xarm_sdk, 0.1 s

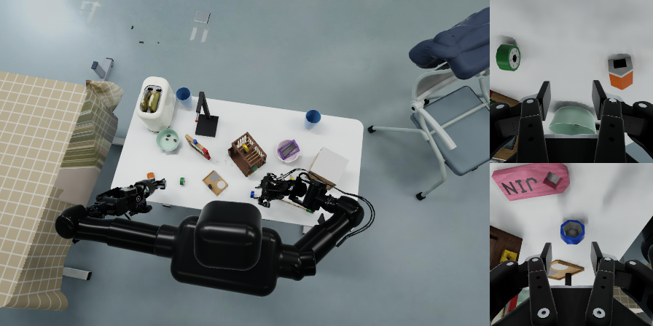R 270 -79 59, 0 58 -82, -100 0 -1, 47. L 260 383 77, 48 -8 -87, -7 99 -13, 46. Camera 10 -71 1444, 28 5 -96, 14 -99 -1
right.set_servo_cartesian([269.9, -79.0, 58.8, -179.6, 35.1, -89.6])
right.set_gripper_position(460)
left.set_servo_cartesian([259.9, 383.4, 77.2, -171.3, 28.0, -171.9])
left.set_gripper_position(452)

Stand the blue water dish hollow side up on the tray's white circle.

right.set_servo_cartesian([269.0, -79.3, 58.4, -179.9, 35.1, -89.8])
right.set_gripper_position(464)
left.set_servo_cartesian([258.7, 437.9, 71.6, -176.1, 26.1, -163.6])
left.set_gripper_position(464)
